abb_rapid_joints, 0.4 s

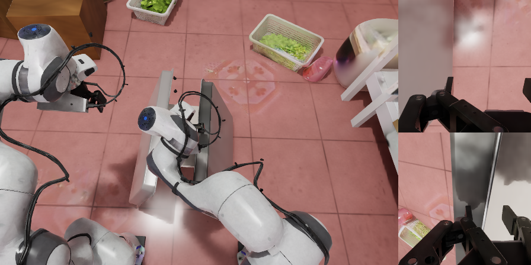R joints -33 -13 76 -115 -20 108 44, 439 7 365, 33 -41 -85, 0 90 -44, 44. L joints -27 -24 29 -107 12 86 -1, 428 386 508, 0 0 -100, -1 100 0, 88. Camera -11 -3 1259, 45 0 -89, 5 -100 3
T_ROB_R: MoveAbsJ [-33.0,-13.3,76.2,-114.7,-19.9,108.5,43.7], vmax, fine, tool0;
T_ROB_R: g_MoveTo 43.8;
T_ROB_L: MoveAbsJ [-27.0,-23.8,28.7,-106.9,11.7,85.9,-0.8], vmax, fine, tool0;
T_ROB_L: g_MoveTo 88.1;

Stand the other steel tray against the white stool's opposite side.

T_ROB_R: MoveAbsJ [-23.5,-18.3,66.1,-110.8,-14.8,102.6,39.4], vmax, fine, tool0;
T_ROB_R: g_MoveTo 44.1;
T_ROB_L: g_MoveTo 88.3;
